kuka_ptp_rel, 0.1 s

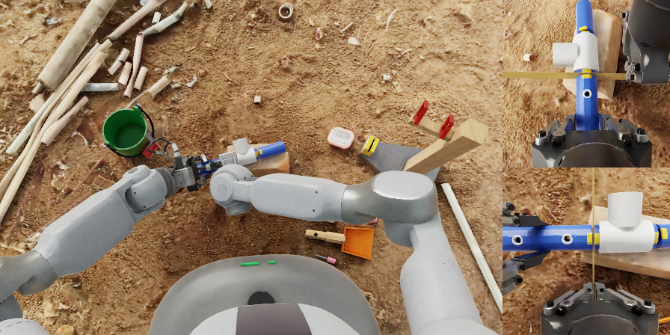R joints -9 83 -70 69 119 -21 60, 413 60 66, 23 0 -97, 23 -97 5, 2. L joints 33 -44 38 -83 -7 20 20, 461 138 95, 39 -39 -83, -92 -24 -31, 32. Camera 148 25 1255, 26 0 -97, -2 -100 0

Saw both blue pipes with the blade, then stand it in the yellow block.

R: PTP_REL {A1 -0.02, A2 -0.05, A3 -0.02, A4 0.02, A5 -0.01, A6 -0.02, A7 -0.03}
R: GRIP(0.0)
L: GRIP(0.0)
